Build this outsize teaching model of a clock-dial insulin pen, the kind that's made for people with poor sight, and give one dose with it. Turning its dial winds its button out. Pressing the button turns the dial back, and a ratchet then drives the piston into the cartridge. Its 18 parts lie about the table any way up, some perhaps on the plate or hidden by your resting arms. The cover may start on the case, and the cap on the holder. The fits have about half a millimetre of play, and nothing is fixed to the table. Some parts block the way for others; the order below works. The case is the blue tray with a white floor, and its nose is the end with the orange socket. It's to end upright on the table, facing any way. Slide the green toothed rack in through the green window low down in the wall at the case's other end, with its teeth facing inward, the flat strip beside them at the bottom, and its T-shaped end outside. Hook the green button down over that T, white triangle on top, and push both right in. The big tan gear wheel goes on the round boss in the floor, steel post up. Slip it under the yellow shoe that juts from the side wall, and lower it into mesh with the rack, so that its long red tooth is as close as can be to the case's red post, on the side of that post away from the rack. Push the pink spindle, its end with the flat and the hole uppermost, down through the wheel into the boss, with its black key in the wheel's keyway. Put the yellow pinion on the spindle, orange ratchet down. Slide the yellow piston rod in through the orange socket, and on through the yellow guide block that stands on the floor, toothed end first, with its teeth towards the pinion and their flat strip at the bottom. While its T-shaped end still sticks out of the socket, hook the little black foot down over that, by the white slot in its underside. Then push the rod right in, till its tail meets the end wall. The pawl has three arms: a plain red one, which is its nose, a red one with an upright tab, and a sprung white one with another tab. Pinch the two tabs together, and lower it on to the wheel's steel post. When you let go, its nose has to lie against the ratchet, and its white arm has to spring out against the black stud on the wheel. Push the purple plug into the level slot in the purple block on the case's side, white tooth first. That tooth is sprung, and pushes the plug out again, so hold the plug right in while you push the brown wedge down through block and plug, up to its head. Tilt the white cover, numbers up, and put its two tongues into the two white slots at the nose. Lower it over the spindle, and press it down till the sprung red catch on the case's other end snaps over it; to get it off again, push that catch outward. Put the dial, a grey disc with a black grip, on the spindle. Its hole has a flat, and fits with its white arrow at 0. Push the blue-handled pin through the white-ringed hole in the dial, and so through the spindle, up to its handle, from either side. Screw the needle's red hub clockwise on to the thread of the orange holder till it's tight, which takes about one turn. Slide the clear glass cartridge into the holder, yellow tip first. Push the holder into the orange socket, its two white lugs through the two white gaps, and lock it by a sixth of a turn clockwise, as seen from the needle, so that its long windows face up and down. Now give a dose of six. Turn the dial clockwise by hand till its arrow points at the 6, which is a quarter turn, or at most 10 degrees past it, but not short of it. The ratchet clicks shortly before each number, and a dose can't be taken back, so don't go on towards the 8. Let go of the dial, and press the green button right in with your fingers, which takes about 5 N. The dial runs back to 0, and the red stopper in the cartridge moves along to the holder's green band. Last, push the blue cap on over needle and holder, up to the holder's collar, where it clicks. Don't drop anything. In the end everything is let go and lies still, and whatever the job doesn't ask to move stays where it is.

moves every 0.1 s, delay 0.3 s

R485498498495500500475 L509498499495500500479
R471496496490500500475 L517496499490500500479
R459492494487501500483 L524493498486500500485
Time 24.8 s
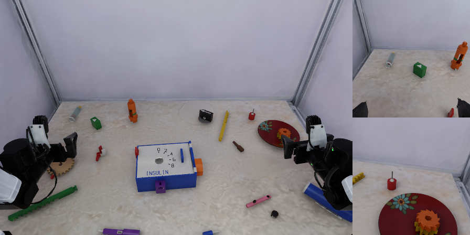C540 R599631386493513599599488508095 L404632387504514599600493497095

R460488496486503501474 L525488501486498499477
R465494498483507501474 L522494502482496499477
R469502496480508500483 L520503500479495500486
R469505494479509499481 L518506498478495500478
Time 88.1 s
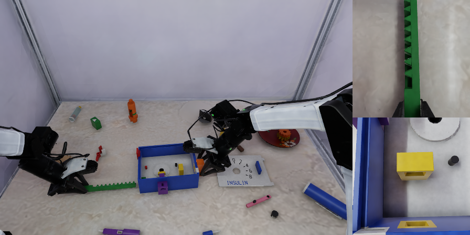C540 R519652368444582494490501599054 L429658353557582506511500401016

L502499500
L505499500
L504499500
L502499500
hold
L499499501
L499498502
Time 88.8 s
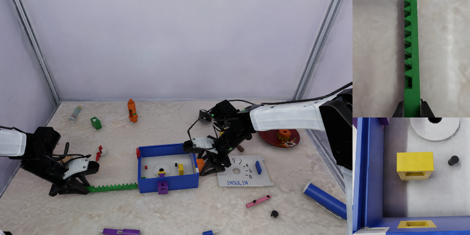C540 R519652368444582494490501599054 L430658352557582505509500400016

L499498502
L499498502
L499498502
L499498502
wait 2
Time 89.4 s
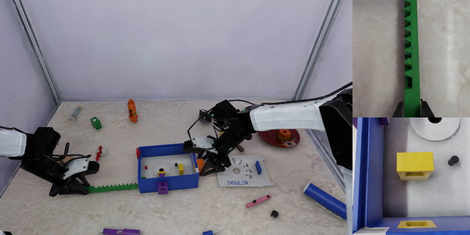C540 R519652368444582494490501599054 L430658352557582505510500401016

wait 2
L502500501
L505500501
L507500502
L508500502
L508501502
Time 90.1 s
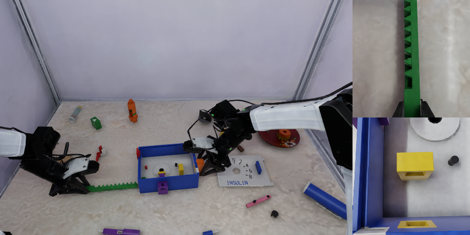C540 R519652368444582494490501599054 L430658353557582506511500401016

L508501502
L507501502
L505501501
L502501500
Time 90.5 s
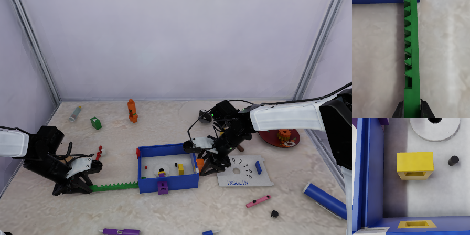C540 R519652368444582494490501599054 L432658353557582506510500401016

hold
hold
hold
L512501502
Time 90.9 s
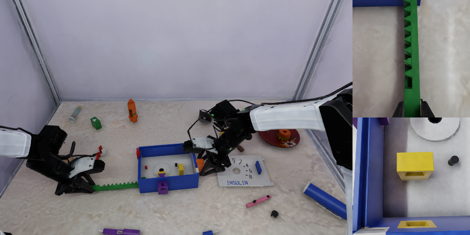C540 R519652368444582494490501599054 L434658353557582506511500401016

L524501503
L533500504
L536501504499499499500
L536501505
L537501505
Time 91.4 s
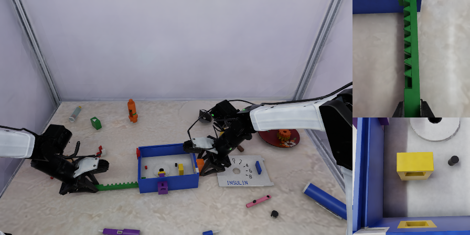C540 R519652368444582494490501599054 L438658354557582507510501400016

L538501506
L534500506
L528500506
L519501505
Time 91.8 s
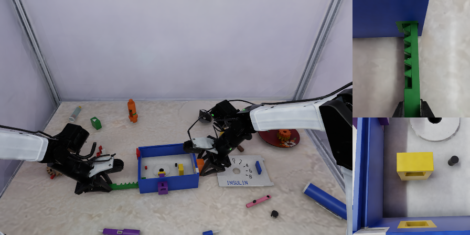C540 R519652368444582494490500599054 L449658354557582508511502401016

L516501505
L515501505
L515500505
L515500505
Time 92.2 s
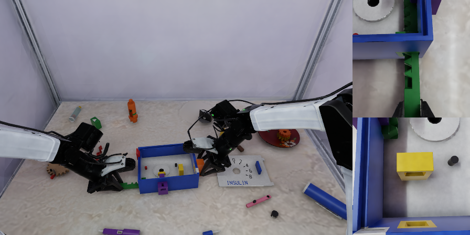C540 R519652368443582494489500599054 L456658355557582507511501401016

L514500505
L514500505
L514500505
L512501505
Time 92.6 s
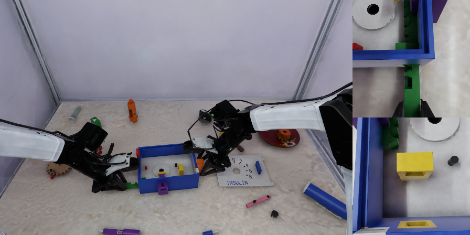C540 R519652368443582494489500599054 L459658355557582507512501401016

L509501504
L506501504
L505501504
L505501504
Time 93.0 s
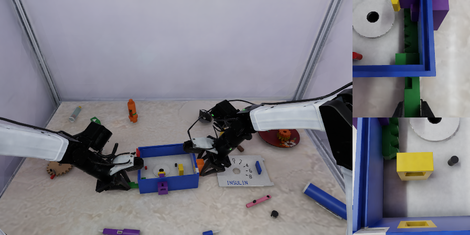C540 R519652368443582494490501599054 L462658355557582507512501401016

L505501504
L504501504
L502500503
L500500502
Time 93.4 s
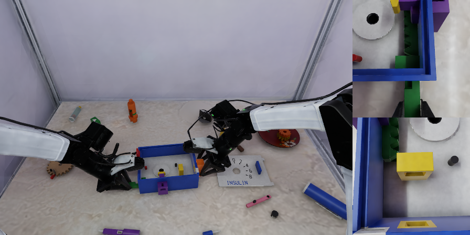C540 R519652368443582494490501599054 L462658356557582507511500401016

L499500502
L499500502
L499500502
L499500502
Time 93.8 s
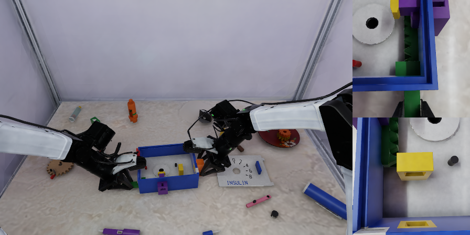C540 R519652368443582494490501599054 L463658356557582506510500401016

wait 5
L499500501501500499518
L499500501501500499518
L500500501501500499514
hold
hold
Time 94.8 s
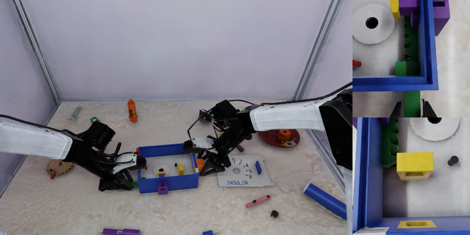C540 R519652368443582494490501599054 L463658356557582506510500401026

L499501498
L499501498
L499502497
L493492497
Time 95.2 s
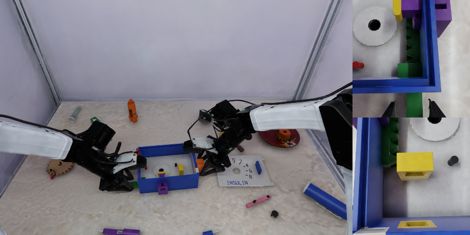C540 R519652368443582494490501599054 L464658357558581507510501401033

L488482496
L483471495
L481460494
L480462507499499500511
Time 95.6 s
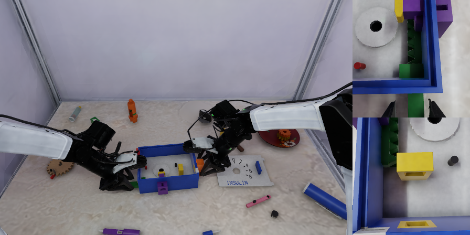C540 R519652368443582494490501599054 L463657357558581507511501401033

L478469519499496500511
L476479528497494500507
L475487529496492500511
L476491528495493500511
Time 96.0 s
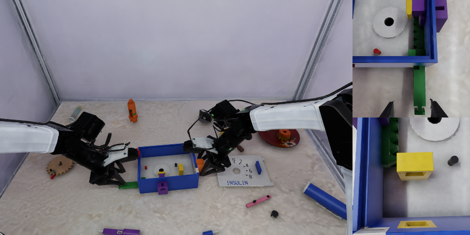C540 R519652368443582494490501599054 L457649359557582510514503401040

L477492528496493500507
L477491530496493499505
L477490532497492499505
L477491532497492499500
